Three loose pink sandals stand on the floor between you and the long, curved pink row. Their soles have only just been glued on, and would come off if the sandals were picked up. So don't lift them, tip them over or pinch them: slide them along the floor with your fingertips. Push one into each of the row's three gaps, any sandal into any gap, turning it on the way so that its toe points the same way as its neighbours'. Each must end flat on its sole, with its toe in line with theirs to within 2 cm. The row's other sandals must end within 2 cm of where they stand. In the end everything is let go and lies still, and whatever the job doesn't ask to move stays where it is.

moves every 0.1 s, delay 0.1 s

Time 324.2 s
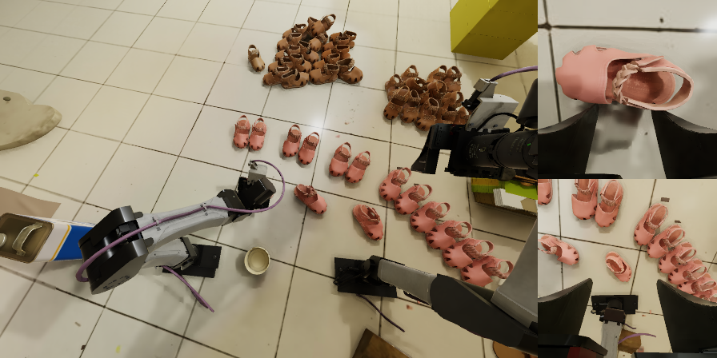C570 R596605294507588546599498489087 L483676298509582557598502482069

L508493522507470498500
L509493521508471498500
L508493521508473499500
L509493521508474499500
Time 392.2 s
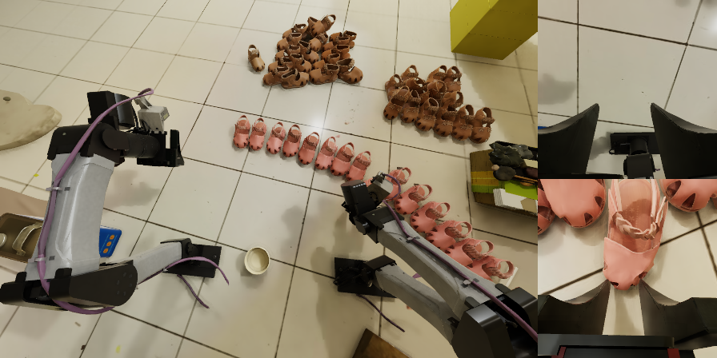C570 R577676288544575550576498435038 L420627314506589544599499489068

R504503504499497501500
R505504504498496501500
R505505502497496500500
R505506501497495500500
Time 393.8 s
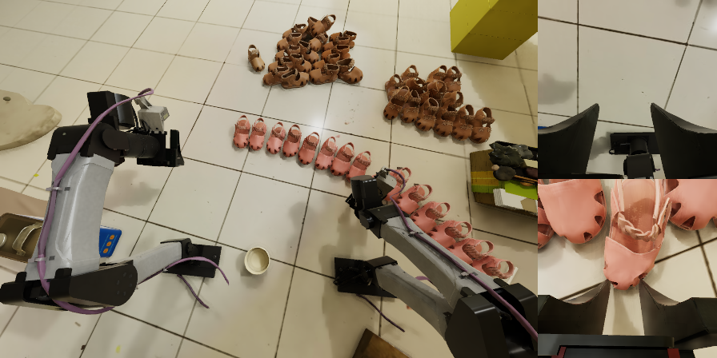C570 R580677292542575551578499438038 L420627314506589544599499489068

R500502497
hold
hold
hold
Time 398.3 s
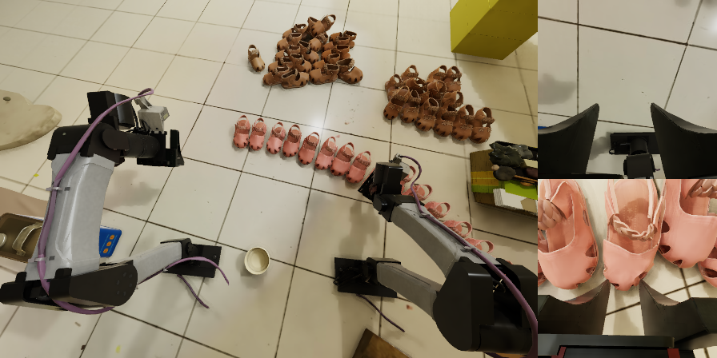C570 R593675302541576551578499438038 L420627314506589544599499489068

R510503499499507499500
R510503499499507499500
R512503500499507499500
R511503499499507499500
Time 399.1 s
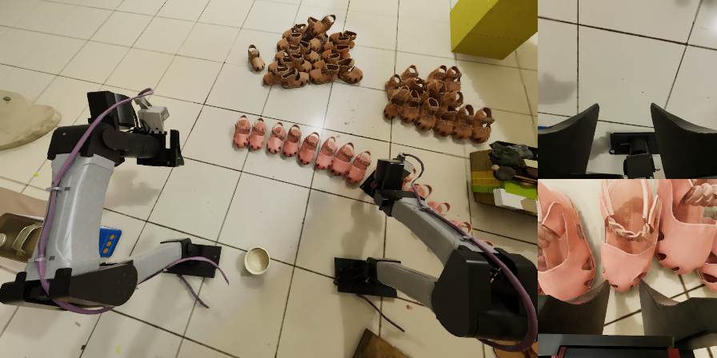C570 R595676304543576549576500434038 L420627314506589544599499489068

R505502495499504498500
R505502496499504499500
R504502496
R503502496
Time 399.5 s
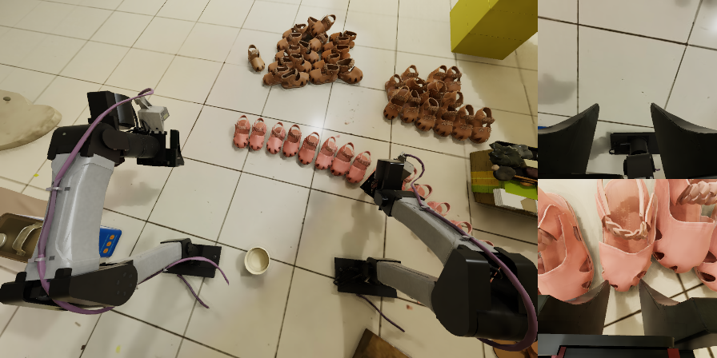C570 R596676304545576548574499432038 L420627314506589544599499489068

R502502497
R501502497
R500502497
R500501498
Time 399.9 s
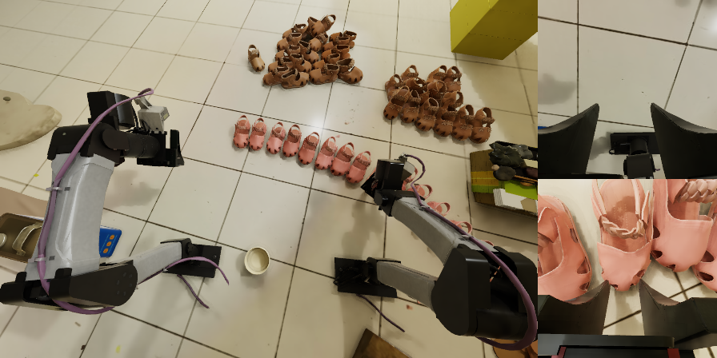C570 R597676304546575547573499431038 L420627314506589544599499489068

R500501498
hold
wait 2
R496499496
R493497493
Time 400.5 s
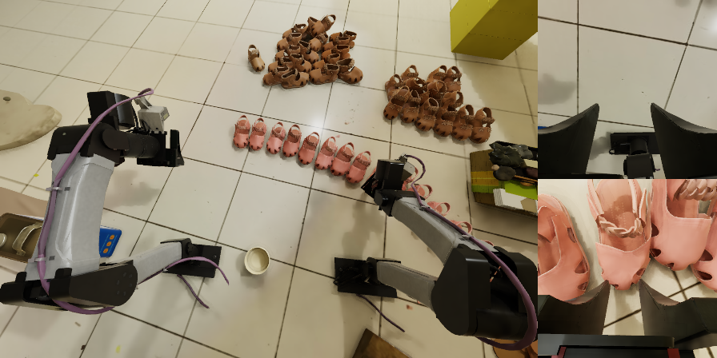C570 R597676303546576546573498431038 L420627314506589544599499489068

R490490490
R488482490
R487465494504499500500
R488452498505499500500
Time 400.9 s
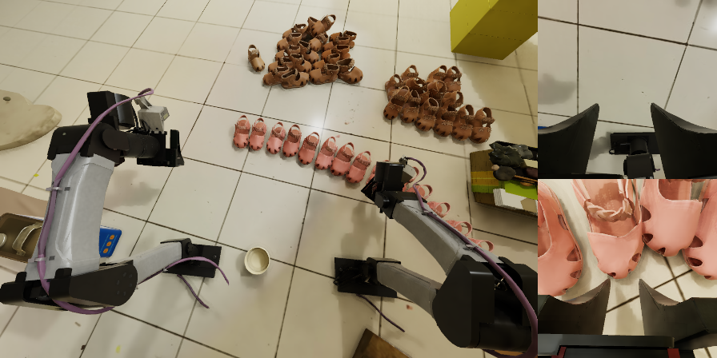C570 R595674296546579541572493431038 L420627314506589544599499489068

R491437507508499500500
R493429513510499500500
R497428507509499501523
R499430501508498501523
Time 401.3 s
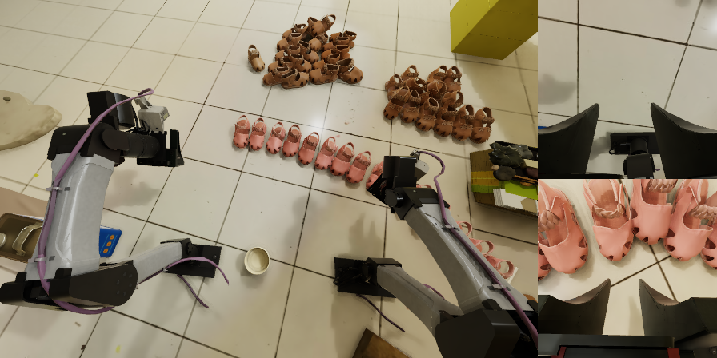C570 R595655295547578541572493431048 L420627314506589544599499489068

R503430497508498501538
R505430494507498501526
R502452498506497501514
R498473503506496502500
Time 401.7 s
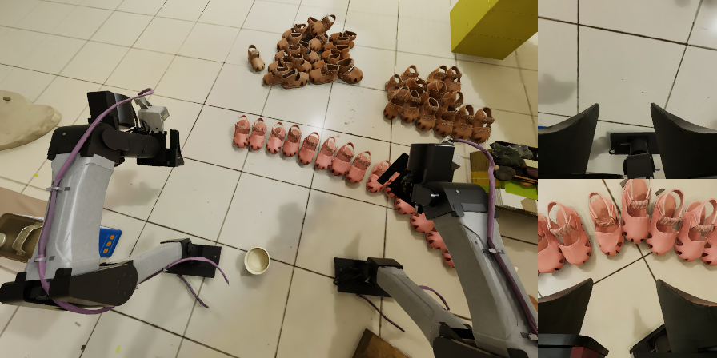C570 R597635292549576543570495429086 L420627314506589544599499489068

R495490503503495502500
R494494503503495502500
R494493504503496502500
R494493503503496502500
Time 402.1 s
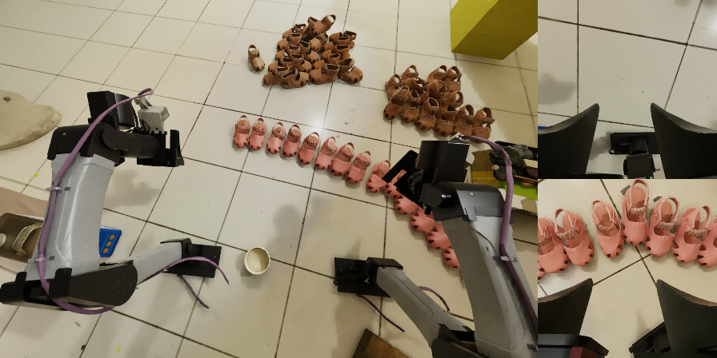C570 R597634292548576543571495430086 L420627314506589544599499489068

R495493503503497502500
R496493503503498501500
R498495502
R499498501
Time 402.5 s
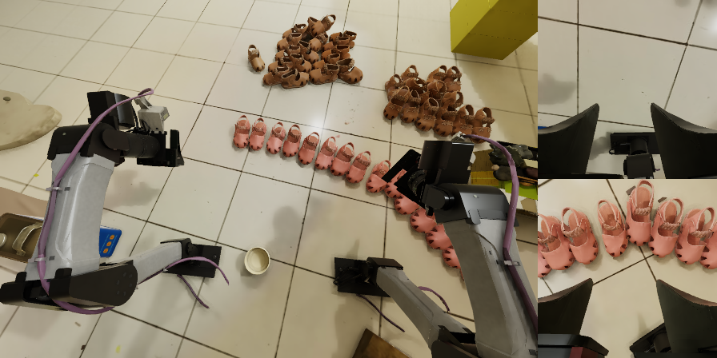C570 R596633292546576546573498431086 L420627314506589544599499489068

hold
hold
R511504510498499501488
R522509519497498503488
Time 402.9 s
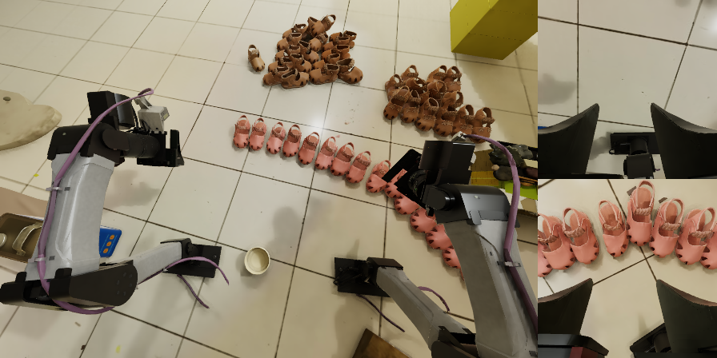C570 R597632293545576547573499431081 L420627314506589544599499489068

R529515525494497504493
R519518517492496504500
R518517518493495505488
R522515522494495505488
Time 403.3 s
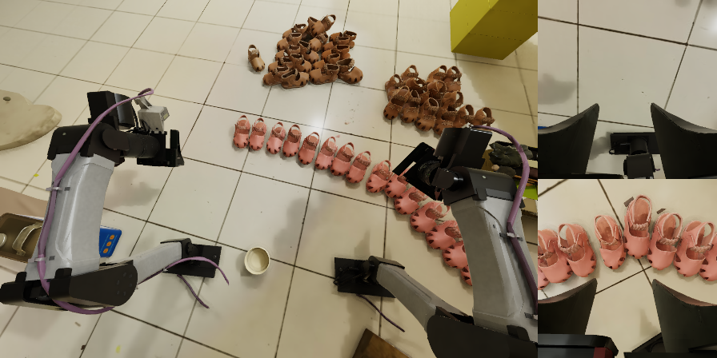C570 R605636299542579544573499432069 L420627314506589544599499489068

R528517527493496506494
R519517519494495505500
R519517519494495505488
R522515522494495505488
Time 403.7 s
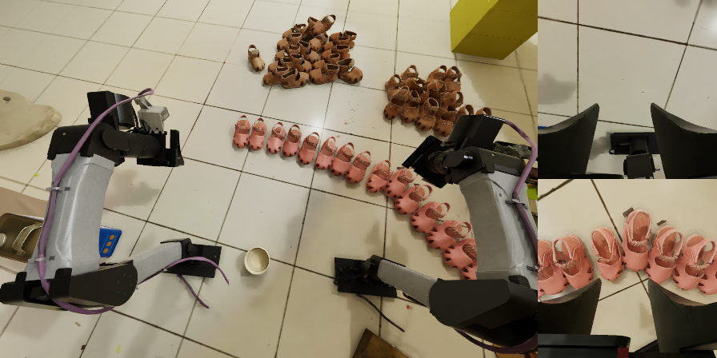C570 R614639307538583540575499433058 L420627314506589544599499489068

R529518527493496506493
R520520517494497506500
R519522515493497506489
R521521518494496506489
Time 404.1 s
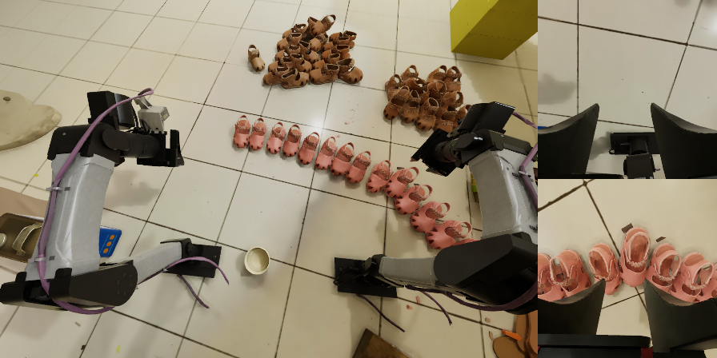C570 R622643314533587537576499435046 L420627314506589544599499489068

R526523523493497506494
R519524514493497506500
R514524512494497505489
R512520510495497505489
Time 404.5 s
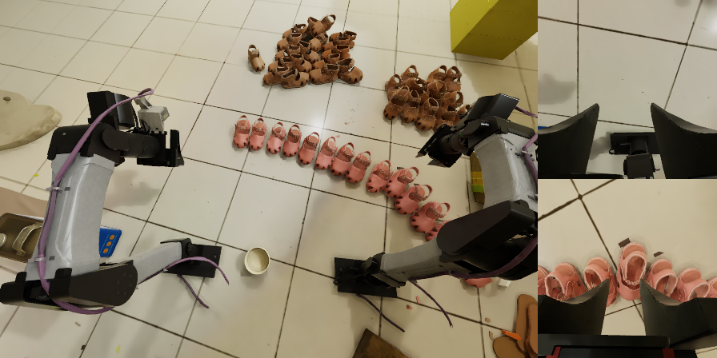C570 R630647321529589534577499437036 L420627314506589544599499489068

R512520510495498504494
R511522507495499504500
R508521504495499504500
R507518503495499504500
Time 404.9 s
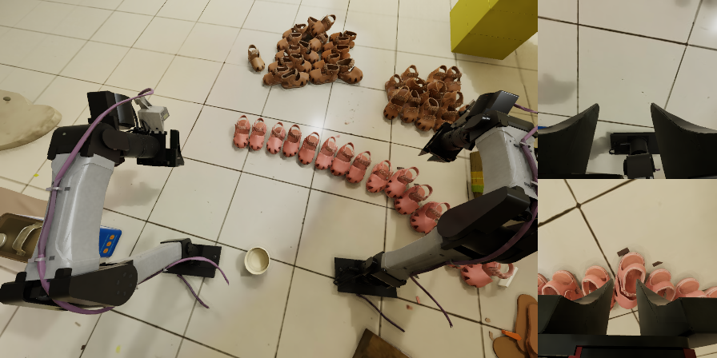C570 R634650325527590533578499438030 L420627314506589544599499489068

R506517503496499504500
R506517503496499504500
R505518502496500504500
R505518502496500504500
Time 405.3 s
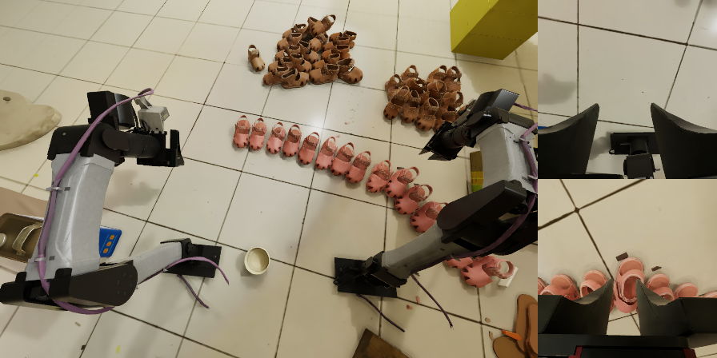C570 R636651326526591532579499438030 L420627314506589544599499489068

R503517500496500503500
R501516498496500503500
R500514497496500503500
R500514497497500503500
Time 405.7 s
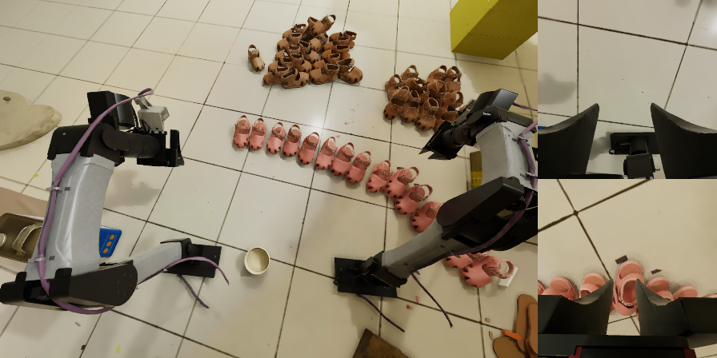C570 R637652327526591531579499439030 L420627314506589544599499489068

R501514497497500503500
R500514497496500503500
R500513497497500503500
R499508499
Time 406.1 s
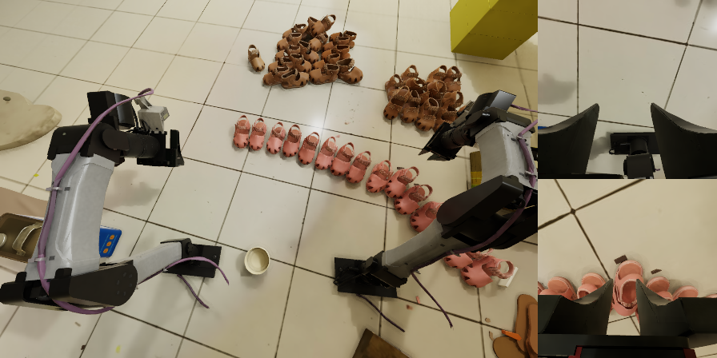C570 R637655326524593529579499439030 L420627314506589544599499489068

R500502500
hold
hold
R504514496496503503500
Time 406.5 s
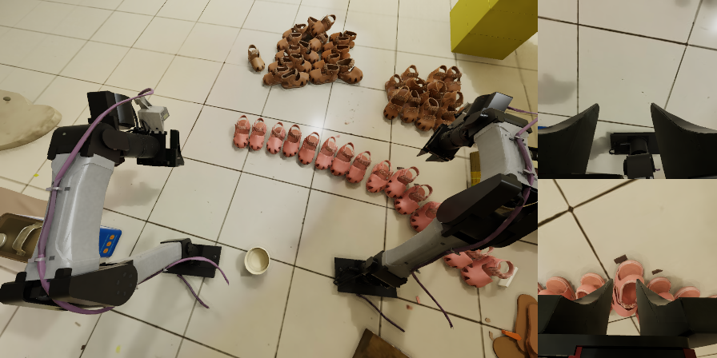C570 R637655326523593529579500439030 L420627314506589544599499489068

R507529491492506506500
R507529492492506506500
R504533495491505507500
R502532501492504508500
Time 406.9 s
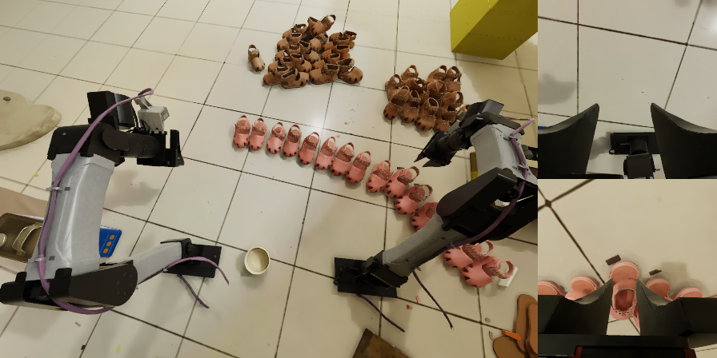C570 R639665323517597518577498436030 L420627314506589544599499489068

R501524503495503506500
R500526501496503505500
R499524500497503504500
R499515502498502502500
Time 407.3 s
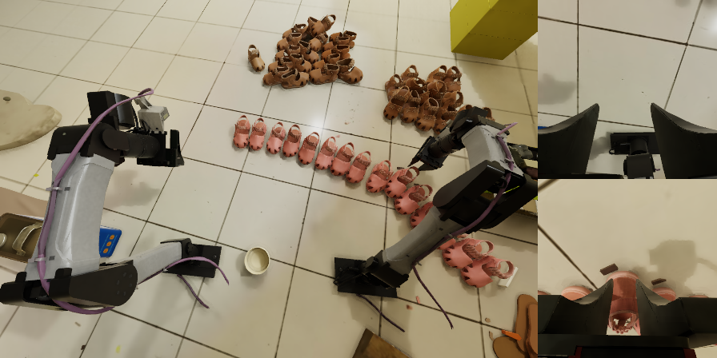C570 R639674323511599511577499436030 L420627314506589544599499489068

R497510499
R496503498
R491501494
R485501488499500501500
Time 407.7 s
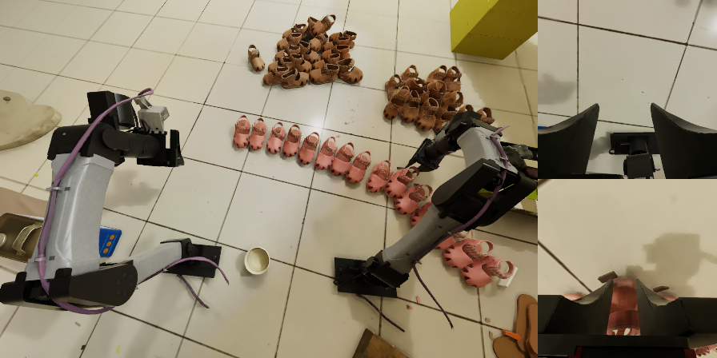C570 R639679323510599510577499436030 L420627314506589544599499489068

R483496490499499501500
R485492493500498501500
R486492496
R487491498
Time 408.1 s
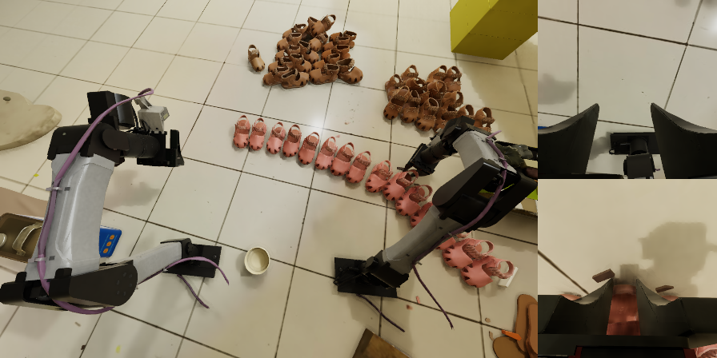C570 R636680320508599508577499436030 L420627314506589544599499489068

R485491499500497500500
R483492499500496501500
R481493499500496501500
R482493498499496501500
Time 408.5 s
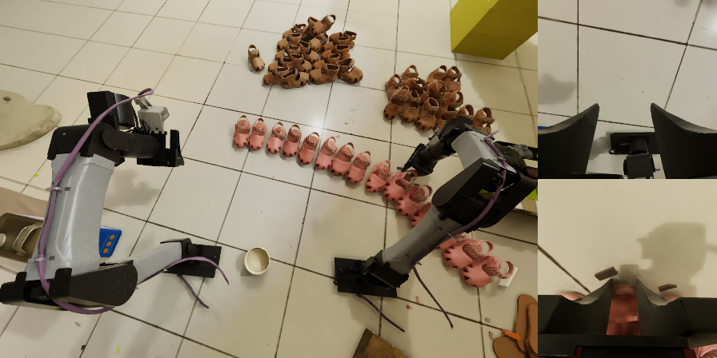C570 R635680320508599507578499437030 L420627314506589544599499489068

R484493498500497501500
R486493498
R488493497
R489493497
